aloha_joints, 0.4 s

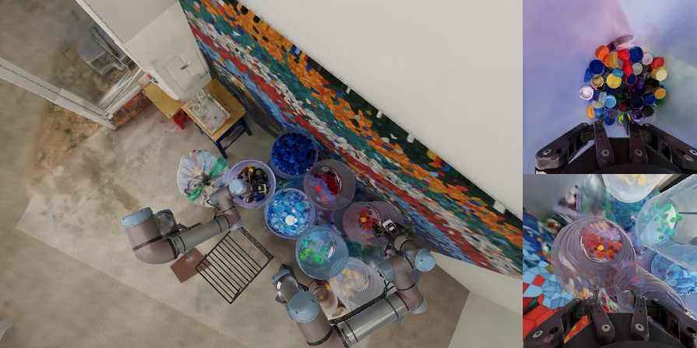R joints 54 -81 82 -97 -68 -68, 609 -539 357, 30 24 -92, -56 83 3, 59. L joints 50 -79 115 -138 -101 46, 474 94 132, 3 -29 -96, 100 6 1, 40. Camera 476 56 1569, 8 4 -100, 43 -90 0
[0.873, -1.377, 2.009, -2.413, -1.766, 0.806, 0.46, 0.944, -1.419, 1.436, -1.696, -1.191, -1.185, 0.67]

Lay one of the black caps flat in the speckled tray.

[0.874, -1.365, 2.020, -2.443, -1.773, 0.776, 0.46, 0.946, -1.429, 1.450, -1.698, -1.173, -1.198, 0.67]
